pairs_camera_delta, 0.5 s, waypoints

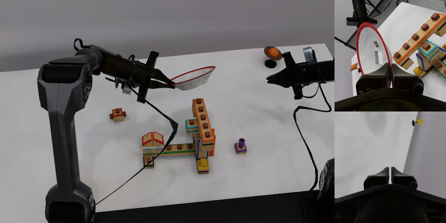R 321 -100 1288, -69 7 72, -35 -90 -25, 4. L 8 -75 1185, 88 26 38, -27 96 -3, 3. Camera 1047, 0 -68 -73

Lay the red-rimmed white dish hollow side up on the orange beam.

R: position x=+0 y=+1 z=+1 rotation rx=-0.1 ry=-0.1 rz=+0.0 grip=-1 | L: position x=+15 y=+30 z=-36 rotation rx=+25.9 ry=+5.8 rz=+19.2 grip=-3
